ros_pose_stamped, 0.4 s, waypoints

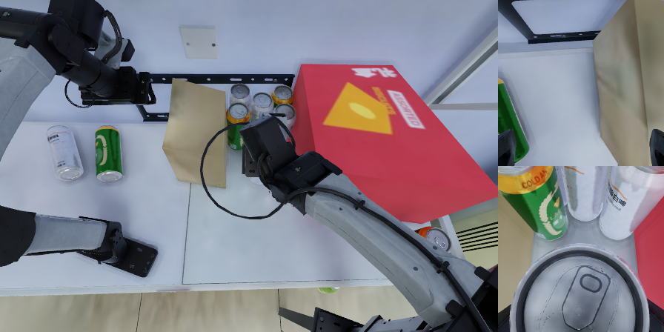R 310 30 169, 61 25 -75, 35 -94 -2, 67. L 300 351 240, 40 -2 -92, 26 -96 13, 91. Camera 7 0 693, 44 9 -89, 32 -95 6
right_pose: {position: {x: 0.3097, y: 0.0302, z: 0.1693}, orientation: {x: -0.922, y: -0.165, z: -0.343, w: 0.072}}
right_gripper: {position: 0.0669}
left_pose: {position: {x: 0.3002, y: 0.3506, z: 0.2396}, orientation: {x: 0.968, y: 0.143, z: 0.202, w: 0.039}}
left_gripper: {position: 0.0913}

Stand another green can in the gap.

right_pose: {position: {x: 0.3618, y: 0.0463, z: 0.1670}, orientation: {x: -0.914, y: -0.159, z: -0.365, w: 0.072}}
right_gripper: {position: 0.0260}
left_pose: {position: {x: 0.2764, y: 0.4081, z: 0.2034}, orientation: {x: 0.975, y: 0.198, z: 0.098, w: 0.020}}
left_gripper: {position: 0.0916}
